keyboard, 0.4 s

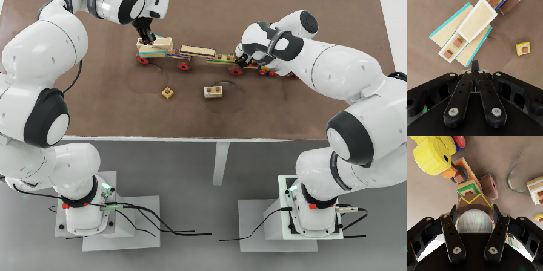R 137 1068 727, -42 86 27, -54 0 -84, 62. L -199 996 735, -3 100 0, 54 1 -84, 0. Camera 1153, 0 93 36, 100 0 0

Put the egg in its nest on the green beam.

R> x40 L> x1
